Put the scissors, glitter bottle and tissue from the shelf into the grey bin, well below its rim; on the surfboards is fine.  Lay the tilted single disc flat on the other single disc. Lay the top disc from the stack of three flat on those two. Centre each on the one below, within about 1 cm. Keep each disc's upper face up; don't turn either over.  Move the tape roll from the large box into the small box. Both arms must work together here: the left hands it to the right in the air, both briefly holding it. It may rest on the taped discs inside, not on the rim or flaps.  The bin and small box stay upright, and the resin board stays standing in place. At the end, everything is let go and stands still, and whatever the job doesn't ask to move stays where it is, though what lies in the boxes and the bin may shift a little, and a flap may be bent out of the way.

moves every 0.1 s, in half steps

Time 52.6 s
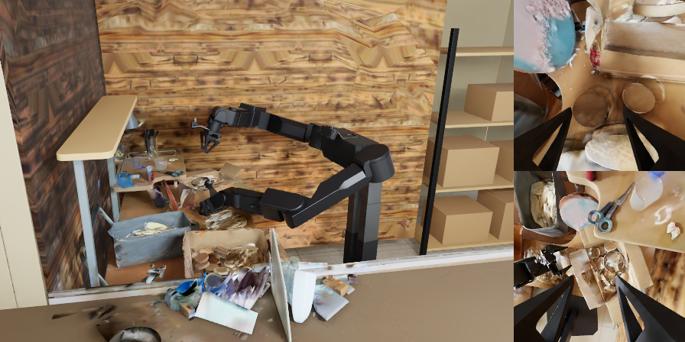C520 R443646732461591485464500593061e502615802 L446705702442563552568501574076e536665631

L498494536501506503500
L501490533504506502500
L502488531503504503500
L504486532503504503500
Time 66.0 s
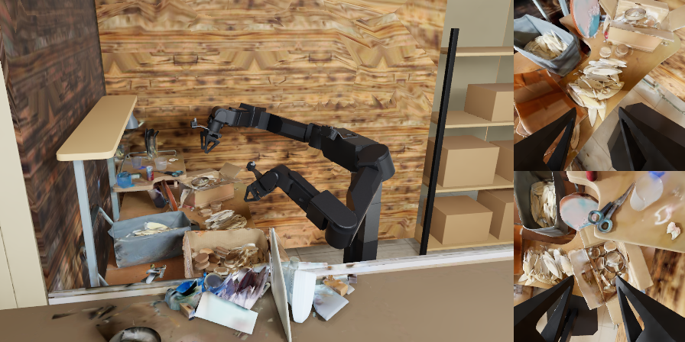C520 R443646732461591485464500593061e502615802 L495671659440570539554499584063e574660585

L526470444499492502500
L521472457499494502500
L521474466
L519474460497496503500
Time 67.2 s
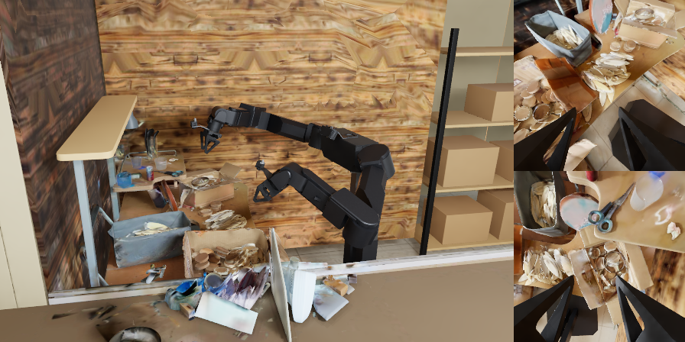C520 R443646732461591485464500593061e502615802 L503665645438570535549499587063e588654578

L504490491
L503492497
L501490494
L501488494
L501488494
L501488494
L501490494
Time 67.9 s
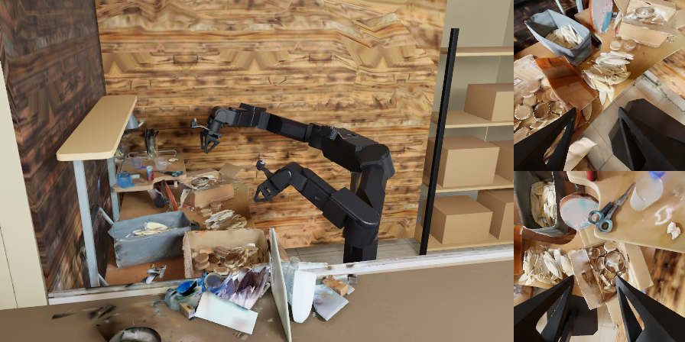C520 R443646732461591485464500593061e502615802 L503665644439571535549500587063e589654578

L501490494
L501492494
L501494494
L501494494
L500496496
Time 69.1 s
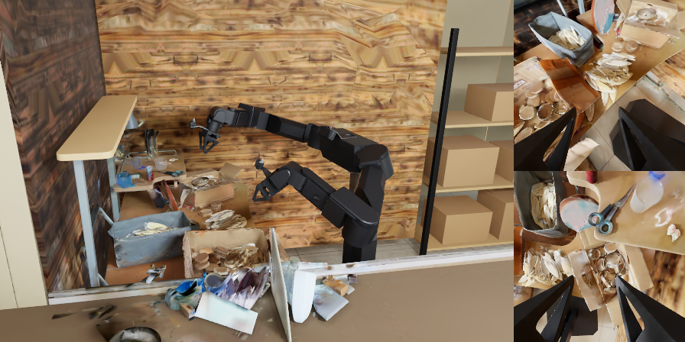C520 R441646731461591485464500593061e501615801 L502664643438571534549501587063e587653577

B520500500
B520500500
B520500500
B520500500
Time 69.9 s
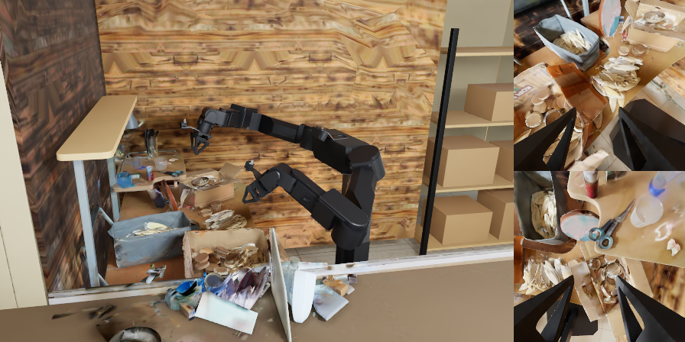C520 R432646727461591485464500593061e491615797 L492664639438571534548501587063e578653573

B520500500
B520500500
B520500500
B520500500
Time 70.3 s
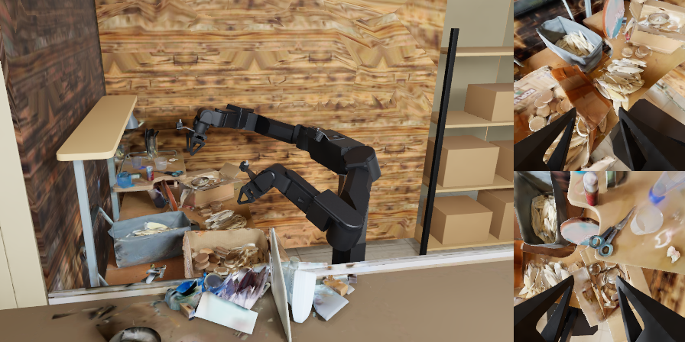C520 R427646725461591485464500593061e487615795 L488664637438571534548501587063e573653571

B520500500
B519500500
B519500500
B519500500
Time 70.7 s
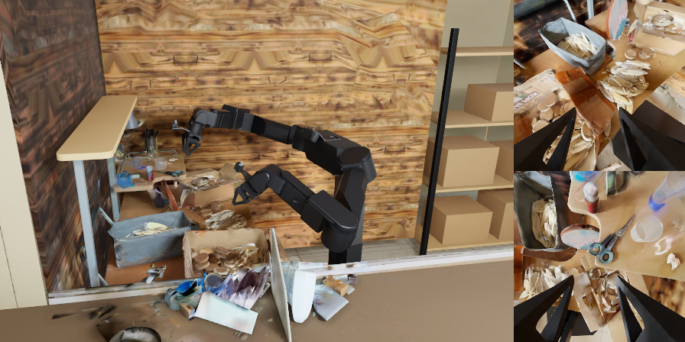C520 R423646723461591485464500593061e483615794 L484664635438571534548501587063e570653569

B520500500
B520500500
B520500500
B520500500
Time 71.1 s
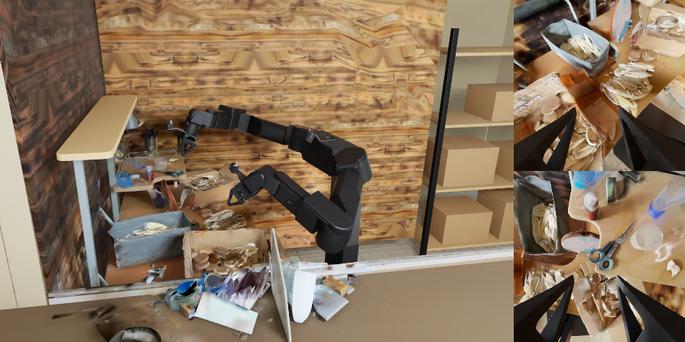C520 R419646721461591485464500593061e478615792 L479664634438571534548501587063e565653567

B520500500
B520500500
B520500500
B520499500
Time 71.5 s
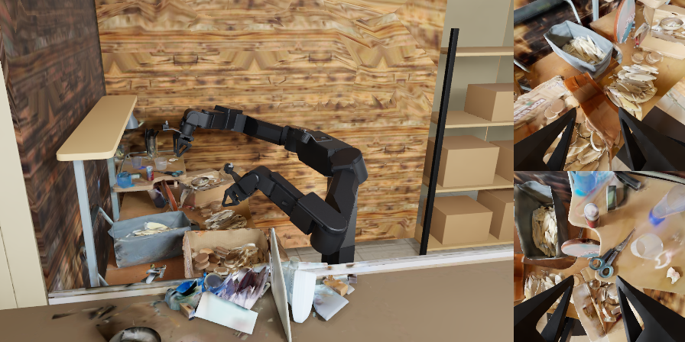C520 R413646719461591485464500593061e473615790 L474664631438571534548501587063e560653565

B520499500
B520500500
B515500500
B510500500
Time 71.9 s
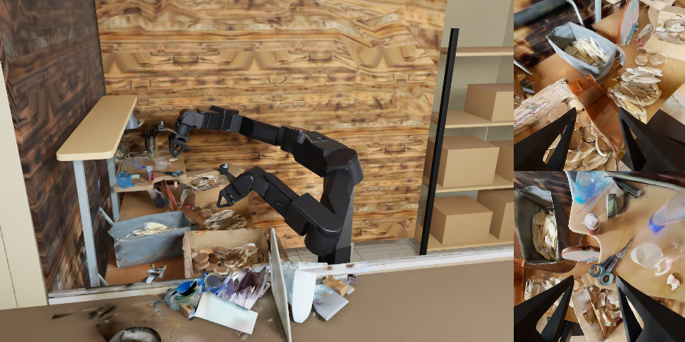C520 R409646717461591485464500593061e469615788 L470664630438571534548501587063e556653563

B505500500
hold
hold
hold
R484514491496500516500
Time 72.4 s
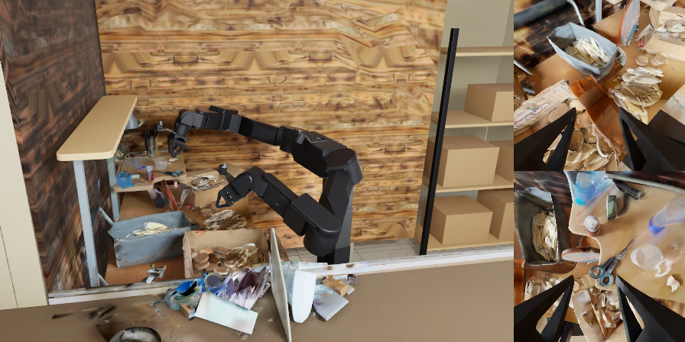C520 R407646717458589484464500593061e468616788 L469664629438571534548501587063e555653563

R468526482489500530500
R474550480490498528500
R476556485491498527500
R473548486489500530500
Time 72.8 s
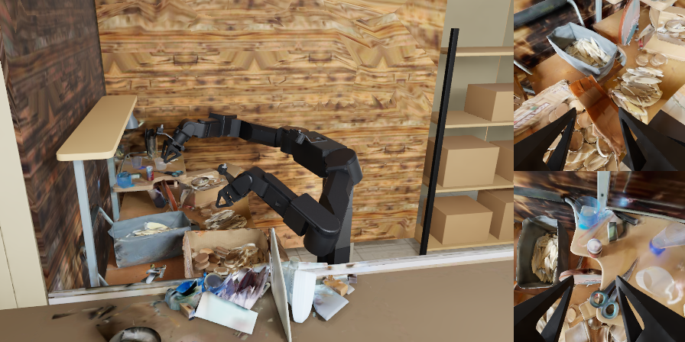C520 R400651712438575477464499593061e467622788 L469664629438571534548501587063e555653563

R472544484487500529500
R473554482490498524500
R468550484491500522500
R480538491495500511500
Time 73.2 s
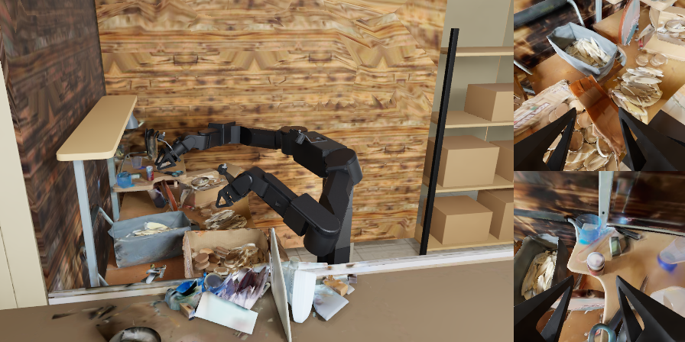C520 R393658709425559471464500593061e465630788 L469664629438571534548501587063e555653563

R480534491499500502500
R471524486498500504500
R471530486
R483528493
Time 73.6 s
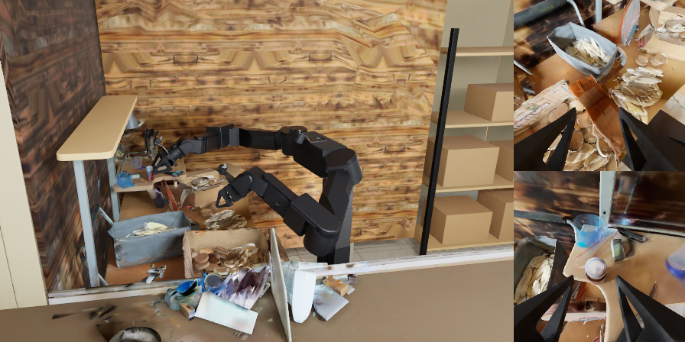C520 R389661707423557471464500593061e464633786 L469664629438571534548501587063e555653563

R484522496
R485520494
R486524492
R489524491
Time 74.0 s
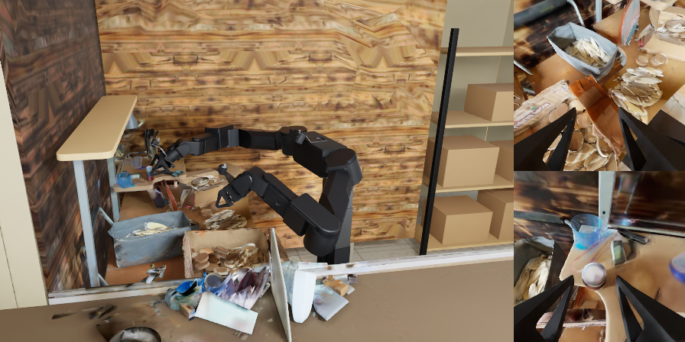C520 R387662707423557471464500593061e463634784 L469664629438571534548501587063e555653563

R488524493
R488524493
R488522493
R493520495
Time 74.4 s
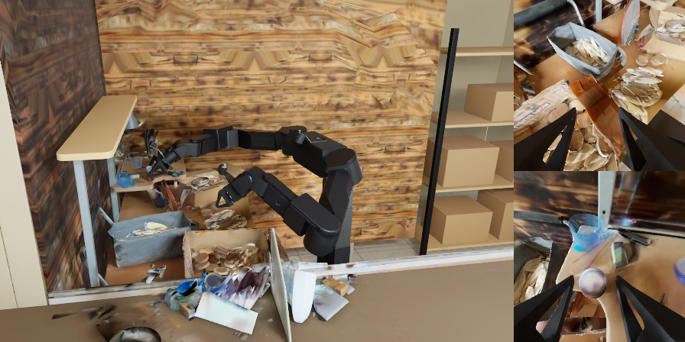C520 R384664706423557471464500593061e462635783 L469664629438571534548501587063e555653563

R497516497
R500516496
R500514496
R500514496
R500514496
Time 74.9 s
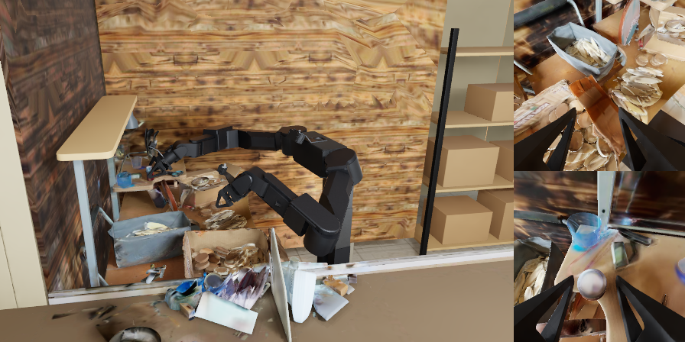C520 R384665706423557471464500593061e462635782 L469664629438571534548501587063e555653563

R502510496
R501504498
hold
hold
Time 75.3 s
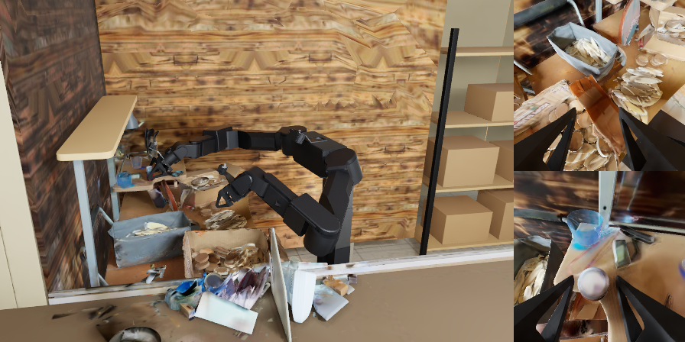C520 R384666705424558471464500593061e462635782 L469664629438571534548501587063e555653563

R500500500500500500460
R501500498500500500460
R500500500500500500460
R501500498500500500470
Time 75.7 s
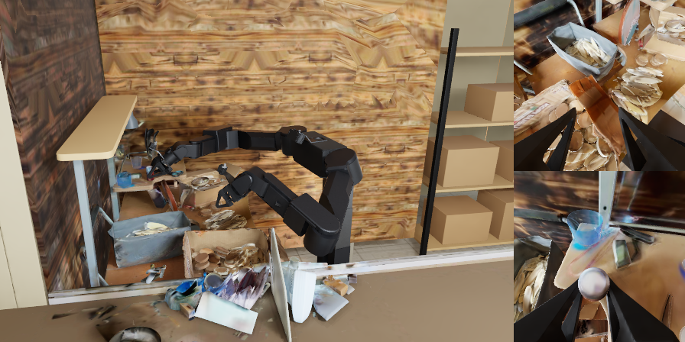C520 R384666705424558471464500593030e462635782 L469664629438571534548501587063e555653563

R500500500500500500470
R501500498500500500470
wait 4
R512456497501500498490
R525410493502498496490
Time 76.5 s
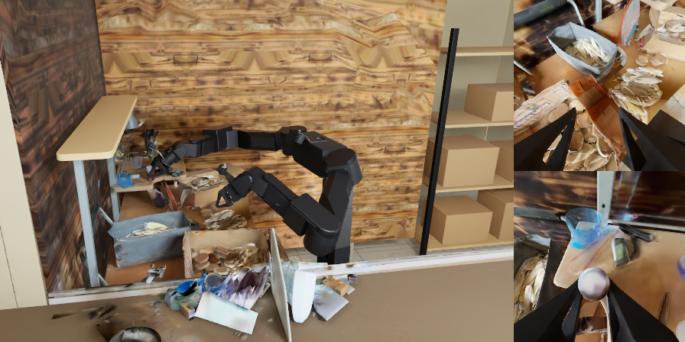C520 R385664706426561472465500594030e462634781 L469664629438571534548501587063e555653563

R535414465503496493490
R538440440504496491490
R545482419508492486490
R534492440508492491490
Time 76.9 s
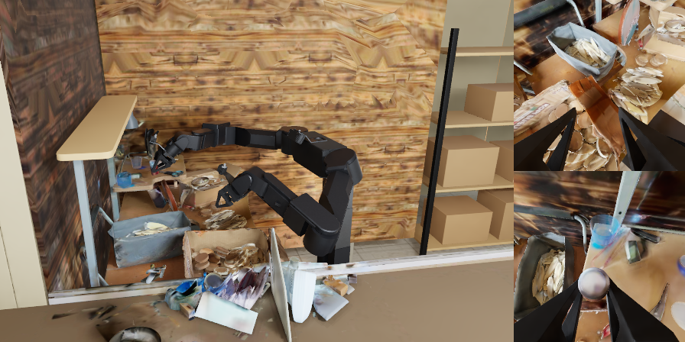C520 R392657696432568474464500593030e459628775 L469664629438571534549501587063e555653563

R530482450506494492490e488486462
R534484451506498485490e486484455
R539488430504496484490
R525482446503496493490
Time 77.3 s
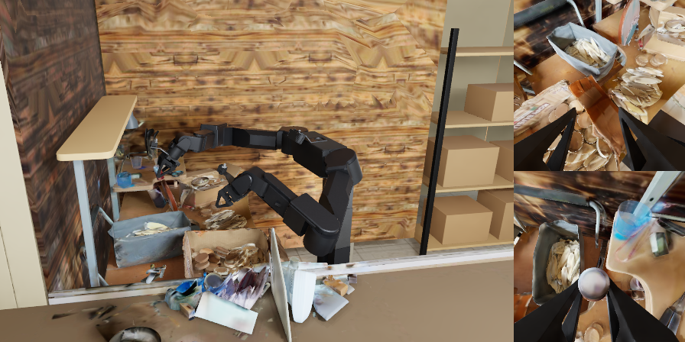C520 R400658685440576475461500592030e456626765 L469664629438571534549501587063e555653563

R521478455504498491490
R526488454507500483490
R531488437509498484490
R523484451506498492490
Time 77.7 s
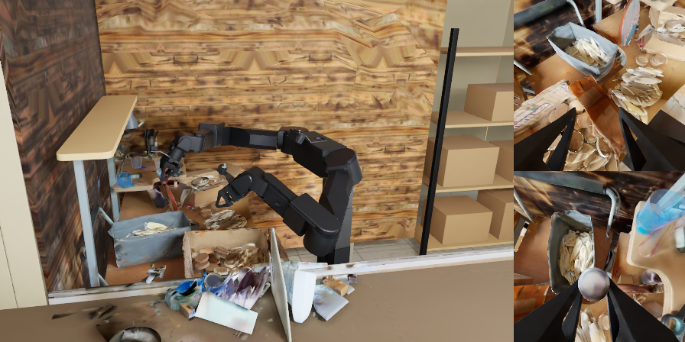C520 R405658676449583478460500592030e454623756 L469664629438571534549501587063e555653563

R520490458507498490490
R523498456507500483490
R528498440510500482490
R521490455507498490490e507458447
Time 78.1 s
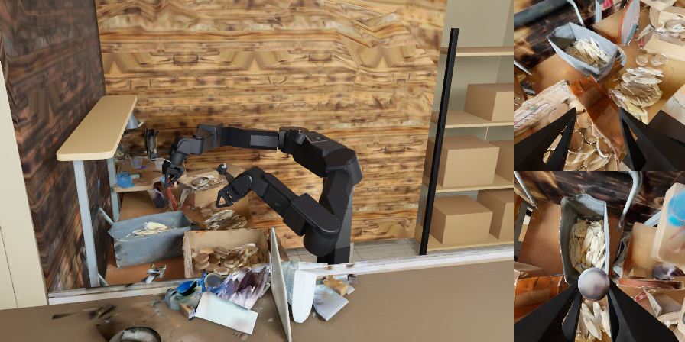C520 R413661663462591481457501590030e454620743 L469664629438571534549501587063e555653563

R513502464507500490490e509462454
R508516471510502487490
R514534456510502481490
R514526467508500486490
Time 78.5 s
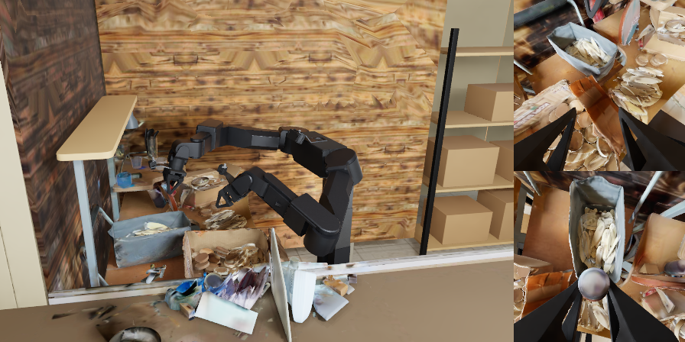C520 R416665655471595485457501590030e455617732 L469664629438571534548501588063e555653563

R503544484508500486490e505494463
R498566495510502482490e503504467
R489568495512504488490
R497548492507502490490
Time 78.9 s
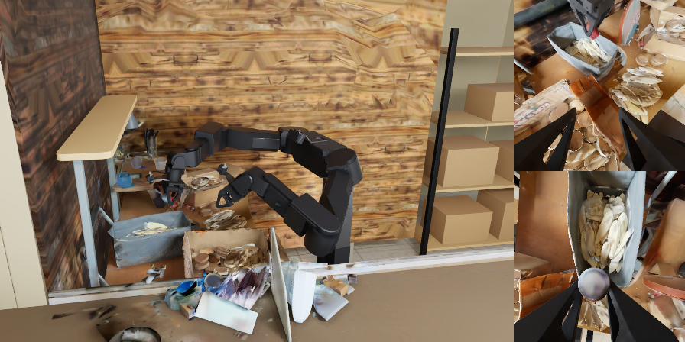C520 R417676651481598490456501590030e455619725 L469664629438571534548501588063e555653563

R499558497507502488490
R494564499508500486490
R494578498509502484490e506522461
R497560503507504488490e505510467
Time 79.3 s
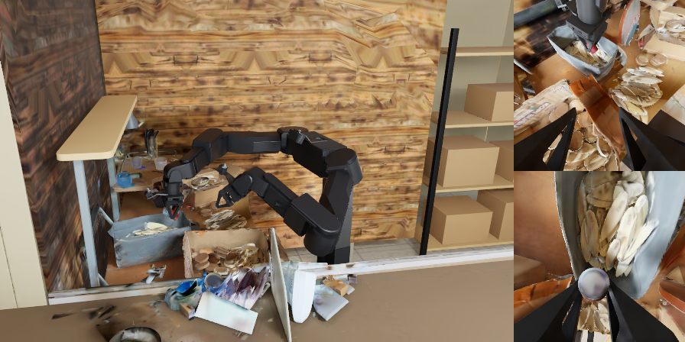C520 R418687649492599493455503589030e455624720 L469664629438571534548501588063e555653563

R489548506509502495490
R489548504504502495490
R494552504505502493490
R499550506504500495490
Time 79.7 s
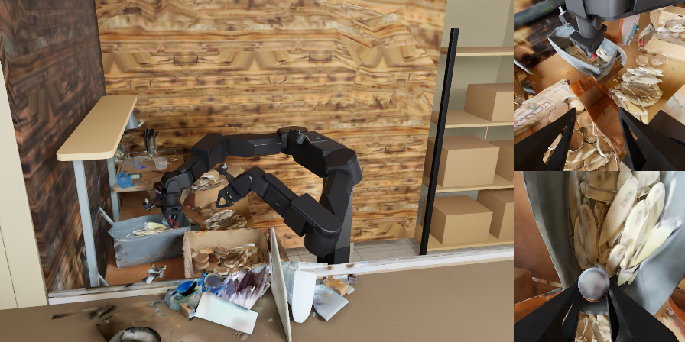C520 R417697649495600496455501589030e456629715 L469664629438571534548501588063e555653563

R495534507
R495528507e502504490
R498518506e504496491
R495512507
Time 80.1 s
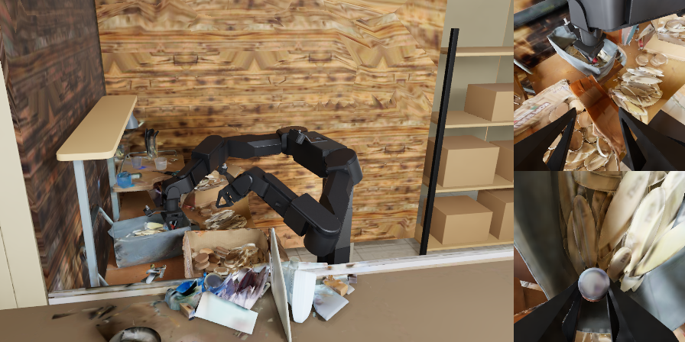C520 R418703649496600497456501590030e456631714 L469664629438571534548501588063e555653563

R494508504
R496514505
R498518506
R499520506
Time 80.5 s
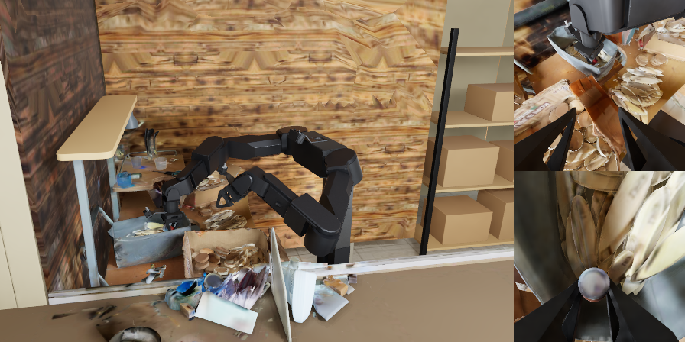C520 R417705649496600496456501590030e456632713 L469664629438571534548501588063e555653563

R498518506
R498512506
R498506506
R496502505
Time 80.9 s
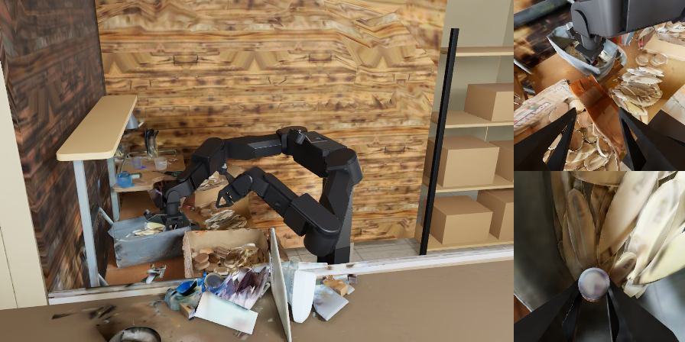C520 R417707649496600496456502590030e456634713 L469664629438571534548501588063e555653563

R496502505
R496502505
R498502506e503490493
R498502506
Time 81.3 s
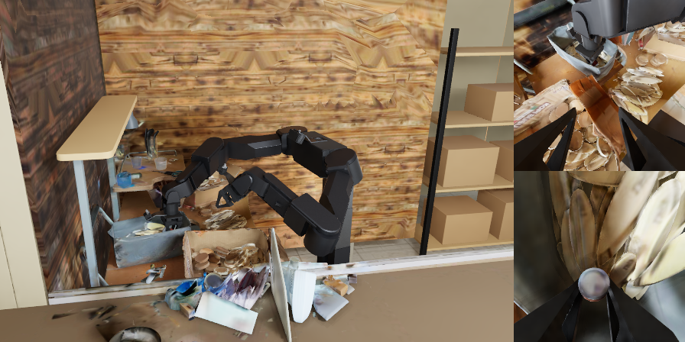C520 R417708649496600496456502590030e456633713 L469664629438571534548501588063e555653563

R498496504
R499496502
R499496502
R499496502
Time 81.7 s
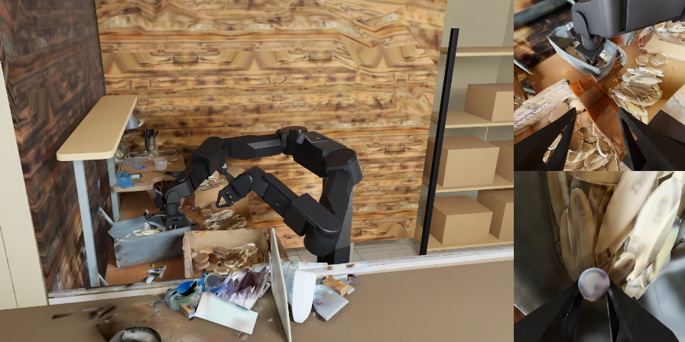C520 R417708650496600496456502590030e457633712 L469664629438571534548501588063e555653563

R499496502
R499496502
R497496501
hold
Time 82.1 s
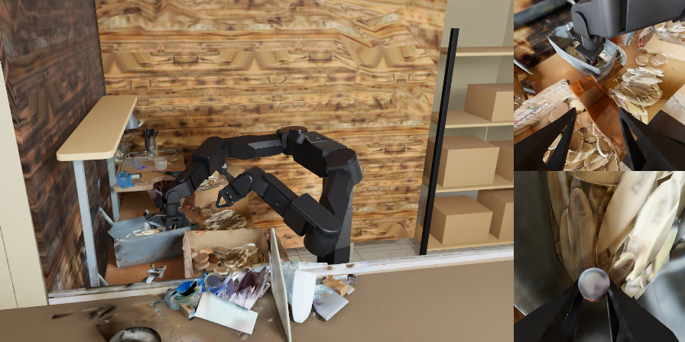C520 R417708650496600497456501590030e457633712 L469664629438571534548501588063e555653563

hold
R499498502500502500517
R499498502500502500517
R499498502501500498515
